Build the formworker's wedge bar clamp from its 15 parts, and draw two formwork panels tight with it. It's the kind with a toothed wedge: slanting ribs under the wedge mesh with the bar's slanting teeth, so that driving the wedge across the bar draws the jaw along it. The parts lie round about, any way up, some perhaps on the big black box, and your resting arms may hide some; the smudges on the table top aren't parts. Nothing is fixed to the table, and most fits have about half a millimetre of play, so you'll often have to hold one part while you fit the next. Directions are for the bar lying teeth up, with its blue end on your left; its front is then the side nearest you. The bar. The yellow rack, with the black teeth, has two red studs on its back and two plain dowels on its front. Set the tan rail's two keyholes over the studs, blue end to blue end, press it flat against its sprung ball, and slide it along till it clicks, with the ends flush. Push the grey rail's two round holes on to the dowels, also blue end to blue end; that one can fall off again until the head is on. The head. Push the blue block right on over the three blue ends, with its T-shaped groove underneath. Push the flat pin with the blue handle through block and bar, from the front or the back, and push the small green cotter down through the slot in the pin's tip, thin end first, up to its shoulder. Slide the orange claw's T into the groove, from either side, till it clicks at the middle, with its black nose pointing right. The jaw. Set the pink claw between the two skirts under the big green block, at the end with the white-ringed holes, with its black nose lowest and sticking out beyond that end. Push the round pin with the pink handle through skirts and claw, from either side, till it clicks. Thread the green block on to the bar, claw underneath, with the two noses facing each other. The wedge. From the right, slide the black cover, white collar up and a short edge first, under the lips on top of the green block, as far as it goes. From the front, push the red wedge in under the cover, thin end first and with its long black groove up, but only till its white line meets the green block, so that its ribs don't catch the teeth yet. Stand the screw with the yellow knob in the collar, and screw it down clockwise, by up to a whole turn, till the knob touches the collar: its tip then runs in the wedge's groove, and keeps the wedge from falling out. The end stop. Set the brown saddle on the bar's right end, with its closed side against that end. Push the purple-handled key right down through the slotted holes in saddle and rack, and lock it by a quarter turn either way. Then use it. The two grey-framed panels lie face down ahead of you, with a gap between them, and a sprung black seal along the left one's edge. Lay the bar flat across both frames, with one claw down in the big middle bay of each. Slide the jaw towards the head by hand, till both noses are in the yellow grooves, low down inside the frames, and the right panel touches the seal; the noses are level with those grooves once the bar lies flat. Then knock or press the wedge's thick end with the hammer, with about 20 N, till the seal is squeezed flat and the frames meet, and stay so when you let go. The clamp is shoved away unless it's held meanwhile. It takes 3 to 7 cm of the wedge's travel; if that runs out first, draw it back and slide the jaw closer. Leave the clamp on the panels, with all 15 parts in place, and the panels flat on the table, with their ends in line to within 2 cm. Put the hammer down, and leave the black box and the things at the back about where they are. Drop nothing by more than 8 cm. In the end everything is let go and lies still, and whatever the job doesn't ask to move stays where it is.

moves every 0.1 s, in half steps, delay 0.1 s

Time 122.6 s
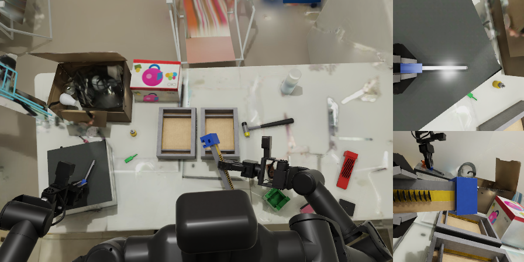C571 R518784316408529526536588530050e612741237 L389792298515590542595499468014e383696205

L496430507
L494476506
hold
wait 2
R495500502508498493490 L525486504499504493490
R489500503517496489490 L553472511500510484490
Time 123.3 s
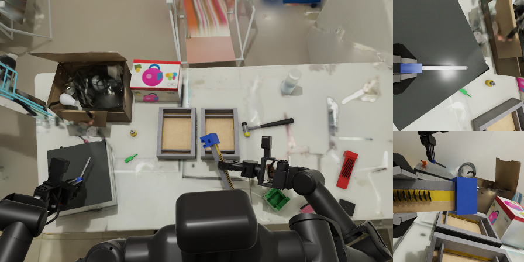C571 R518785316408530526538587531050e612741237 L390782298516589542595498468014e384694202

R484494505520494488490 L565464519499512481490
R489494503513496493490 L536476513499506490490
R490492506514496492490 L536476513500508491490
R487496507518494487490 L554472513500510484490
R485492508521494486490 L565466519499512481490
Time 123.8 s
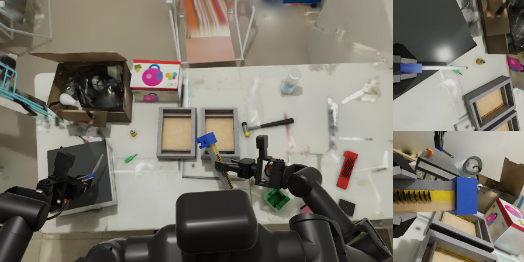C571 R516785317411536527545578545050e612741237 L403775301531587538591485460014e383694205

R485492508523494487490 L567472516499512481490
R485492508524492486490 L568476512500512479490
R485492508521494486490 L565480510497512480490
R485492508521494486490 L567488507495512479490
R485494508524492486490 L569494503495512479490
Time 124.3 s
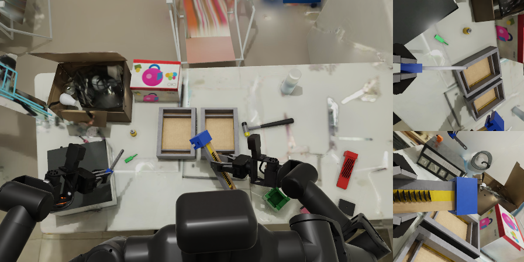C571 R513784319414541530551563559050e612742239 L419770303549581533583469453014e380695210

R485492508521494486490 L563498502495510479490
R485492508521494486490 L564500500494508478490
R482492508525492484490 L567500498490508476490
R485494508520494488490 L556500497493508480490
R483492507523492487490 L556500494491508479490e494508533
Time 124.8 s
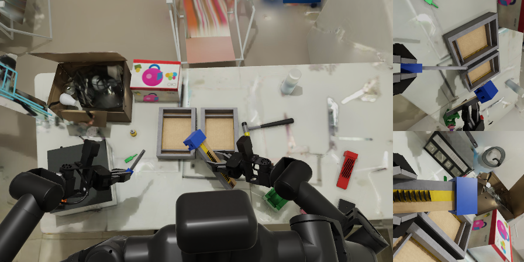C571 R509784321419548534554540574050e612742243 L438768303568569522569449448014e377695220

R484494509527492483490 L567500491487508474490
R485490506520494488490 L548500496492506482490
R485492508521494486490 L543502492487502482490
R483494511528492481490 L556500489482502474490
R476490510531490480490 L554504488479500472490
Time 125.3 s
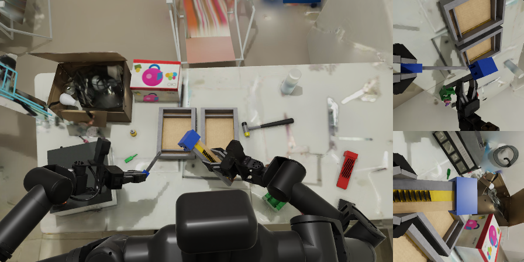C571 R506784323424551540554516583050e611742246 L453768301582556512554431452014e376696230

R475492509532490479490 L544508490475498475490
R484492505518494487490 L532516495473494478490
R489492499 L527520501476490482490
R498494504 L513518500485494490490
R498494504 L511514501495498497490
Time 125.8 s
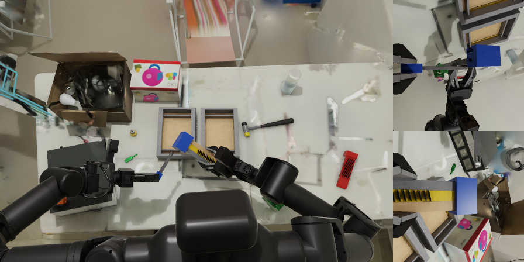C571 R502783323428554544550496587050e610743250 L462769300592540507540414469014e375694242

R498494504 L511512508
R498494504 L514512508
R498494504 L511510506498500499490
R498496504 L509508505
L509510505
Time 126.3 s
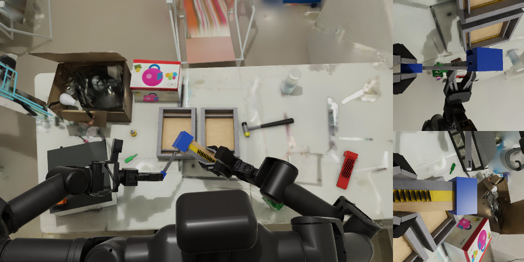C571 R502783324428553544550496587050e610743250 L466772302592538506538412471014e376694249

L509510505
L509508505497500501490
L505506503
hold
hold
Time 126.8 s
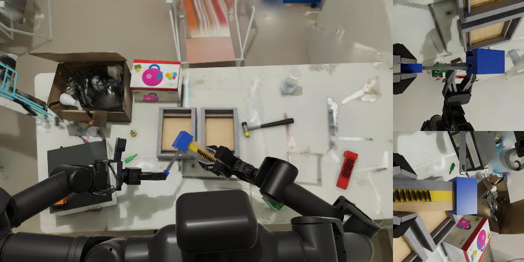C571 R502782324428553544550496587050e610743250 L468773302592538506538412472014e376694253

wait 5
L499502502
L500504504498500499490
L500504504
L501502503
L501500503
L501498503
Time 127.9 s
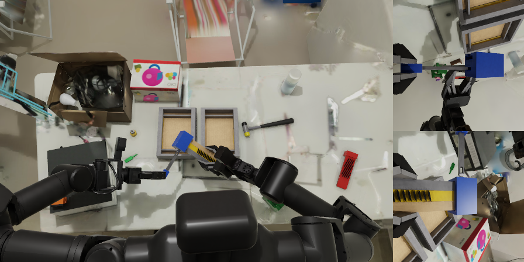C571 R502782324428553544550496587050e610743250 L468774303592538506538412473014e377694254

L501498503
L503498504
L504498505
L505498507
L504498509
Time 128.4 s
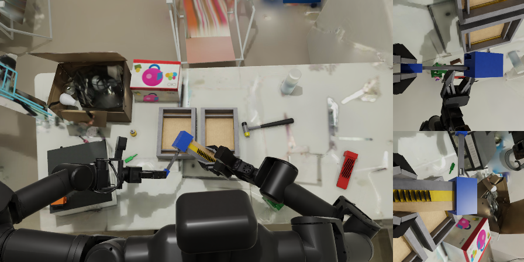C571 R502782324428553544550496587050e610743250 L468774304592538506538411473014e377694255

L505498512
L503500506
hold
hold
hold
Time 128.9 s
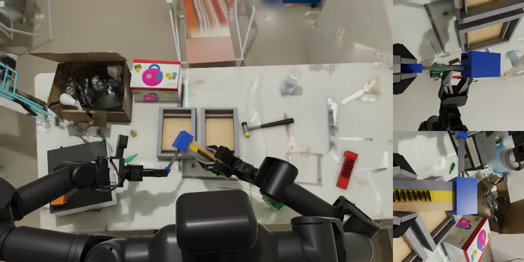C571 R502783324428553544550496587050e610743250 L469774305592538506538411473014e377694257

L503498506500500500506
L507498513
L508498518
L508498518
L510498519
L512500520
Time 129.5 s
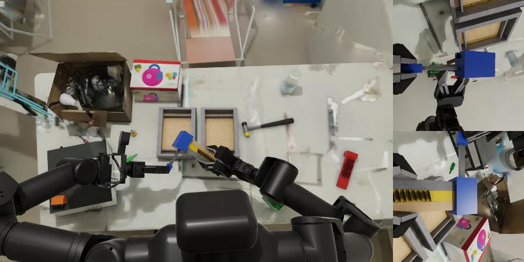C571 R502783324428553544550496586050e610743250 L471774309592538506538411473014e378693261

L513498523
L515498526
L516498529
L514498528
L515498526
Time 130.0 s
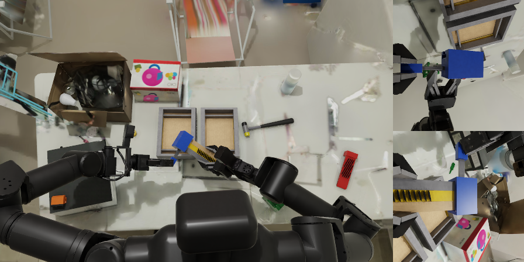C571 R502783324428553544550496587050e610743250 L474774315592538506538411473014e381693268

L513498526
L508500518
L506500515
L507500513
L507498513
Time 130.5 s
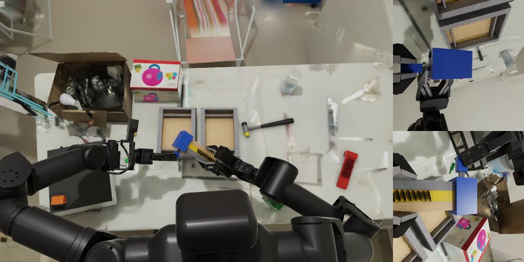C571 R502783324428553544550496587050e610743250 L477773320593538505538411473014e383693273

L504498509
L504500509
L505500512
L505498512
L502498508
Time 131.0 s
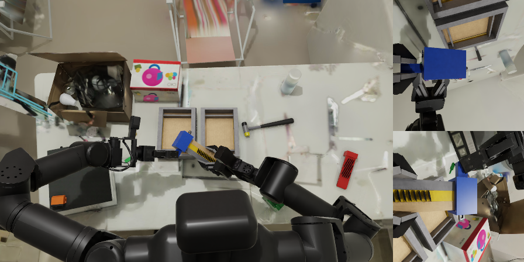C571 R502783324428553544550496586050e610743250 L479773322592538505538411473014e384693275

L500500504
hold
hold
L501500503500500500515
L501498503500500500515
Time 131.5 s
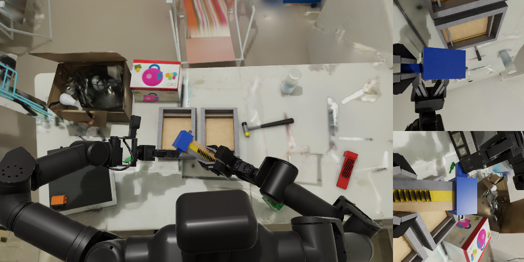C571 R502783324428553544550496586050e610743250 L479773322592538505538411473016e385693276

L500498500500500500511
hold
hold
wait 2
L473488499
L445478497
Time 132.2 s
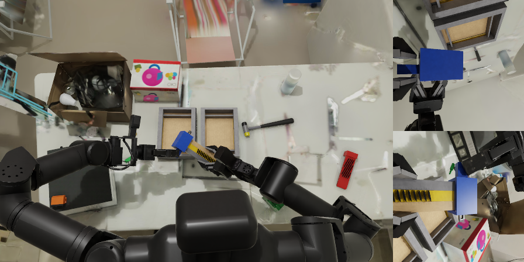C571 R502782324428553544550496587050e610743250 L479773323592538506538411473028e385693276

L453484502
L462512507508504514500
L459536505513508526500
L452544508515508531500
L452548508514510533500
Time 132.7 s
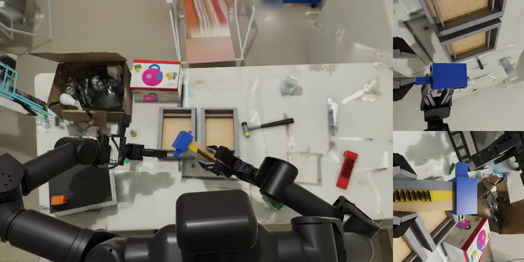C571 R502782324428553544550496587050e610743250 L466775323587549505547419466028e382690271

L454548509514512533500
L457548508512512532500
L457548508512514532500
L455548507512514532500
L455548507510514533500
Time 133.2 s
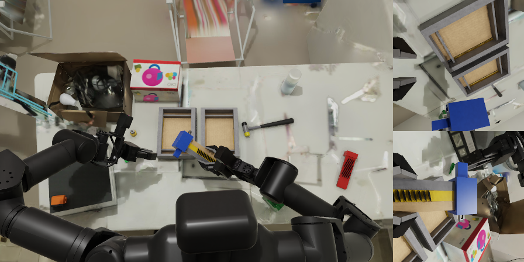C571 R502782324428553544550496587050e610743250 L455787325571570504562439452028e383689272

L453550506510516533500
L454548509510518533500
L453550506508518532500
L456550506506518531500
L455552503505518532500
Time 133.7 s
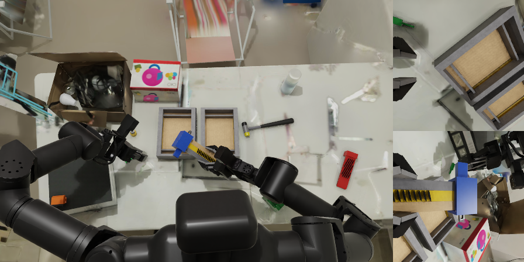C571 R502782324428553544550496587050e610743250 L442801328546589502569466436028e387688279

L454552505502518533500
L454552505502518533500
L472530501501512519500
L476526498499510515500
L469532503500512521500
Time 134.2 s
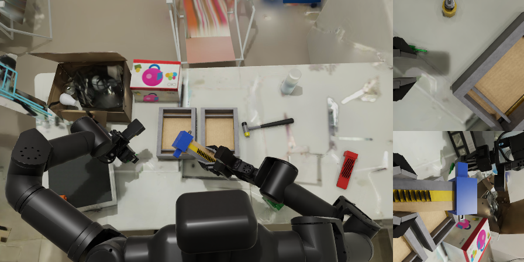C571 R502782324428553544550496587050e610743250 L432811330523597501565485425028e393689287

L472532501500512521500
L485520499499508511500
L487516500500506509500
L483518502500506512500
L485518499499506511500
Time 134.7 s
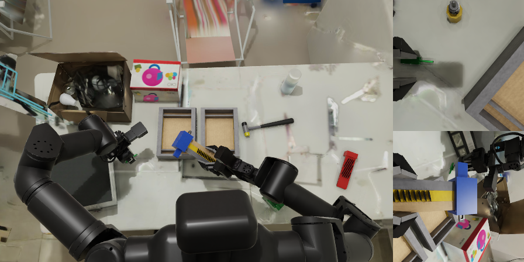C571 R502782324428553544550496587050e610743250 L427817331510599500560494420028e397691292

L487514500498506508500
L487512500501506507500
L489512499501504507500
L490512497499504506500
L489512499499504506500
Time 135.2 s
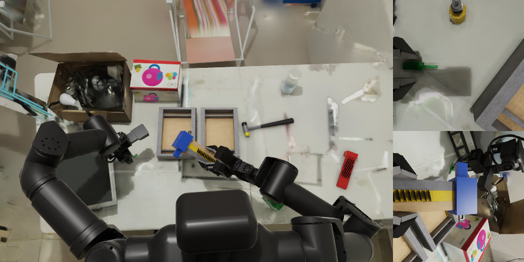C571 R502782324428553544550496587050e610743250 L424820331504600500557498418028e399692294

L491508500
L496504498
hold
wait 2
L500522500
L502542501
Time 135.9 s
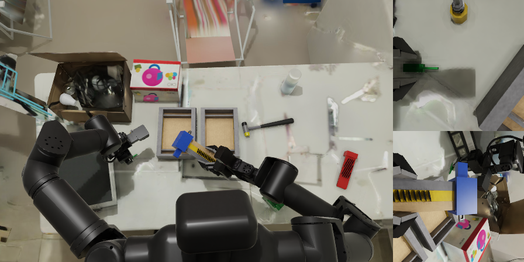C571 R502782324428553544550496587050e610743250 L423822331501600500556499417028e401693295

L503530499500502500472
L503510499500502500472
L503500504501500498483
L501500503501500498487
L502500501500500500487
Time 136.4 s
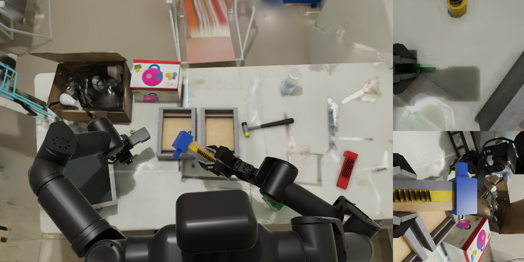C571 R502782324428553544550496587050e610743250 L423826331501600500555499417014e402697296

L502500501500500500487
L502456501
L502410501
L501432510
L502476508
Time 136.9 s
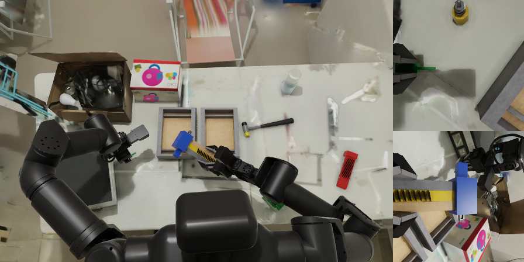C571 R502782324428553544550496587050e610743250 L423818330500600499555499417014e399691294

hold
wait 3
R503500499503486495490 L509494496505516498490
R507500499504472489490 L519486494510530499490
R511502506506468485490 L524484493513536498490
R511502506506468485490 L523484496513536498490
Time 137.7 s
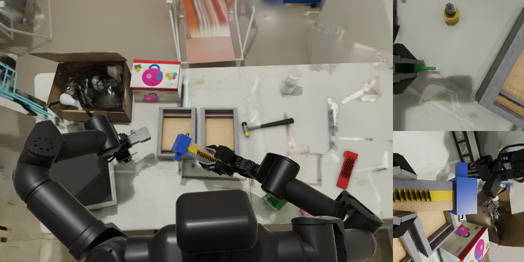C571 R502782323425555537541493591050e612741254 L425814331501600503546502411014e397688293

R511500504506466485490 L523484492513536498490
R511500506506466485490 L523482495513536498490
R510500507506468485490 L523484492513536498490
R511502506506468485490 L522484494513536498490
R511502506506468485490 L521484491512536500490
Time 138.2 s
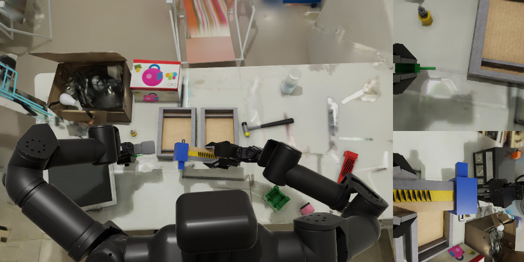C571 R504783324425564516509485599050e614735265 L431810330506599514513514402014e395683290

R512502507506468485490 L522484494512536500490
R512500507506468485490 L523484495512536500490
R511502506504468484490 L522482494513536500490
R509500505506470485490 L523482492513538500490
R509500505506468485490 L523484492512538502490
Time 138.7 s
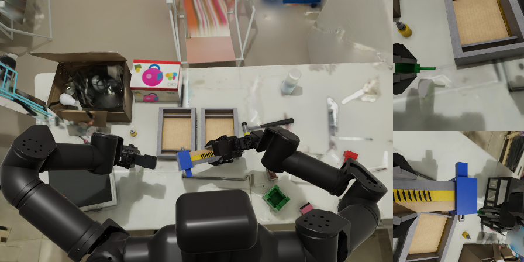C571 R507783324433574496474482595050e612729276 L437805328513596524477526406014e395678289

R509502505503468486490 L523484492511536504490
R508500507505468487490 L524484493511536504490
R511502506506468485490 L524482493513536505490
R511502506506470485490 L523482492512536507490
R508500507504470484490 L523484492511534508490
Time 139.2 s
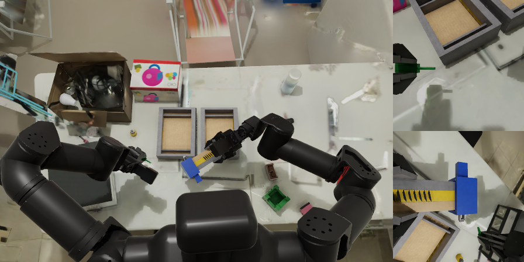C571 R509783324445582482447482583050e609726284 L442801327518594529449534421014e397673291

R508500507503468486490 L522484494513534509490
R508500507505468487490 L524482493513536509490
R512502507506468485490 L523482492515536510490
R511502506504468484490 L523482492515536510490
R510502507504470484490 L524484490513534509490
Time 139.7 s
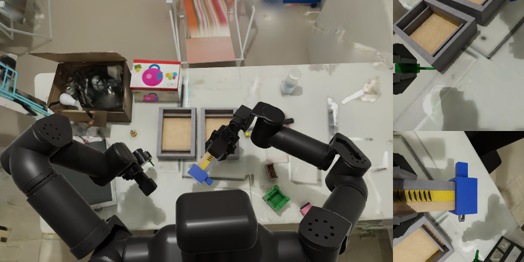C571 R512784325466589471420489559050e602723293 L449796325521591535422537449014e406667296

R506500506502484492490 L523484492513534509490
L523484492511536508490
L523482492511536508490
L522482494512536507490
L513490493507522504490e515492506
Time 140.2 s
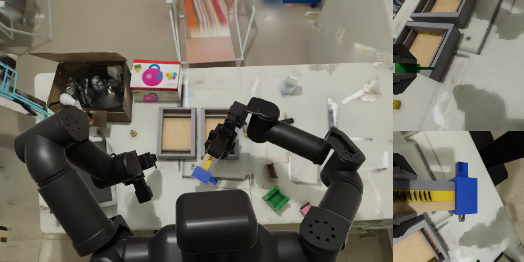C571 R512784326473591469414492550050e599722296 L455792323526589539408535482014e416662301

L509494496505518503490e510494503
L514490496508522502490
L514490496507522504490
L506494497504512502490
L507494499502512501490
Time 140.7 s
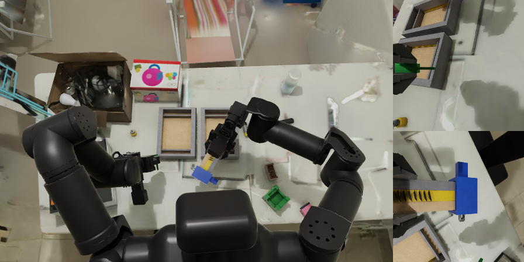C571 R513784326473591469414492551050e599722296 L458789322531587539406533501014e421659302

L509494496504516502490
L511492497506518501490e497496496
L511492497504516500490e489498494
L505496498502510501490
L502498501502506501490
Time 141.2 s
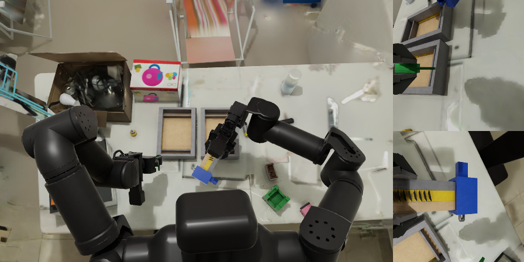C571 R513784326473591469414492551050e599722296 L461787321535586537406532514014e422658302

hold
hold
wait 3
L510492499504516500490
L521486495509532500490
L519484494508536502490
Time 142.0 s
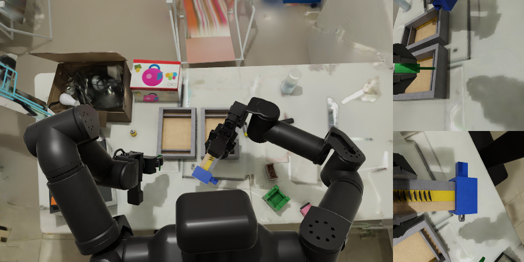C571 R513784326473591469414492551050e599722296 L463786320539585536408532525014e423657302

L517484493506538501490e498484492
L517484493507538499490e483488489
L516484500510534499490
L518486496508534498490
L519486494509534496490e486496492
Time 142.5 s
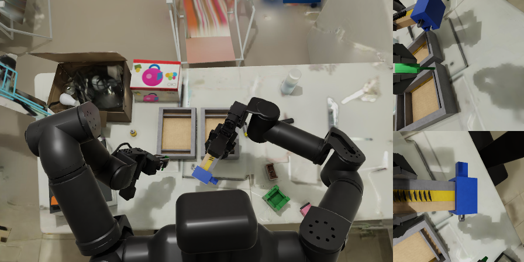C571 R513784326473591469414492551050e599722296 L468782318549582527421529554014e426654302

L518486496510534494490e470500488
L519484499509532491490
L519484499511530488490
L517486498512530486490e473514495
L515490494510530485490e466520495
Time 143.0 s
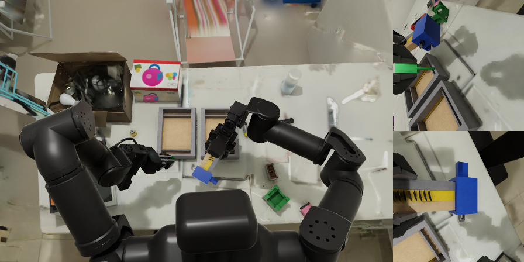C571 R513784326473591469414492551050e599722296 L474778316564575516448528581014e423654301

L518488496511528483490
L520488497511526481490
L518488496510526478490
L515490497511526476490
L515490497511526476490
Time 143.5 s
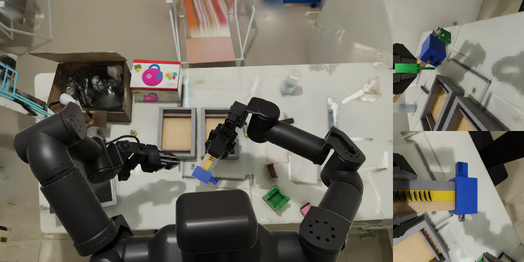C571 R513784326473591469414492551050e599722296 L479774315579562503476525594014e416661301

L516490495510526473490
L516490495510526473490
L515492497510524473490
L517490498512524474490
L516492495512526474490
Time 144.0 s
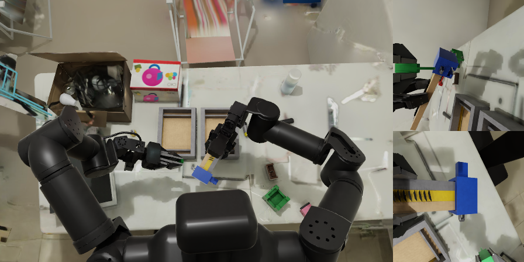C571 R513784326473591469414492551050e599722296 L483770313590542487506518598014e411673302

L518490496510526473490
L517492498510524473490
L516490495510526473490
L516490495510526473490
L519490499512524474490
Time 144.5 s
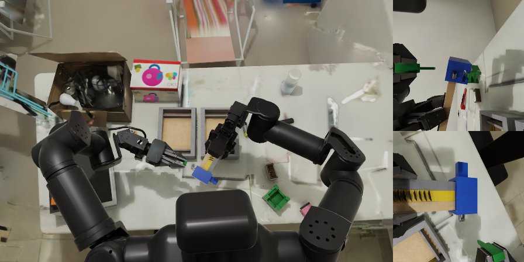C571 R513784326473591469414492551050e599722296 L487767311591522466534504594014e411688303

L521492495512524474490
L521494495510524473490e507568492
L519506494504514484490e500556488
L518514501501500494490
L511514497
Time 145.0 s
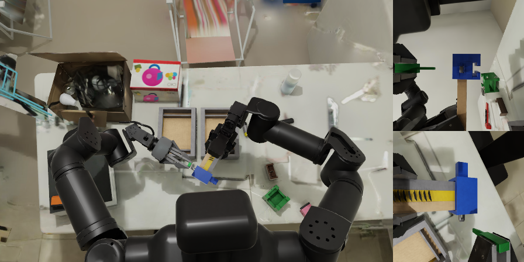C571 R513784326473591469414492551050e599722296 L491765310587509451550489586014e414702303

L508512498501502498490
L508510498
L511510497e494520490
L511510497e492522489
L508506502
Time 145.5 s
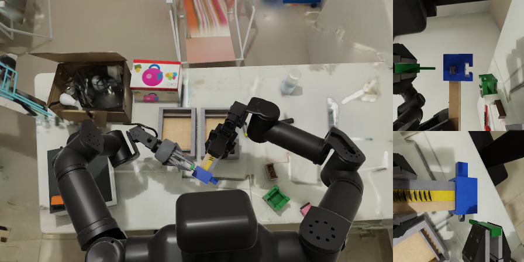C571 R513784326473591469414492551050e599722296 L493769308586508449551488585014e415706302

L504504502
hold
hold
hold
L502508501
L502514501
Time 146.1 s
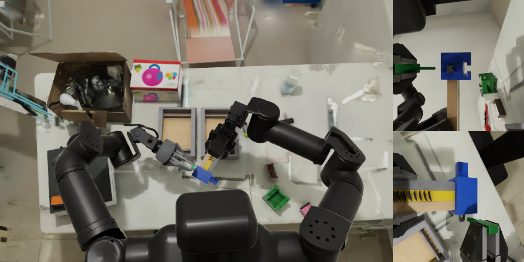C571 R513784326473591469414492551050e599722296 L493770309586508450551488585014e414707301

L502518501
L502516501
L502512501
L502506501e494516490
L502504501e492514489
